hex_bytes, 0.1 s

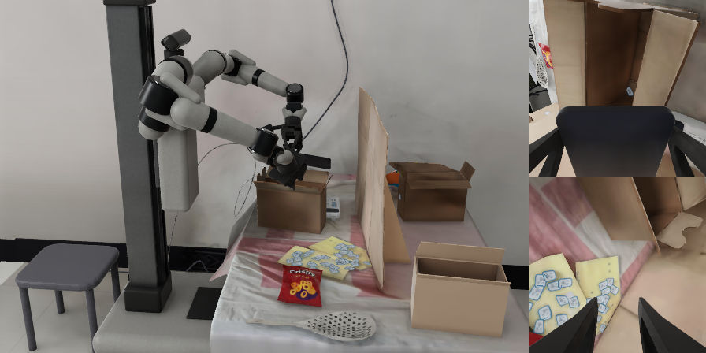R 89 599 1590, 29 77 57, 62 -61 50, 33. L 89 612 1888, -7 74 -67, 10 67 74, 81. Camera 826, 0 34 94, 100 0 0

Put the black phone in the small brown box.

83084E81D8038227D19E98157AD8238338118138E5
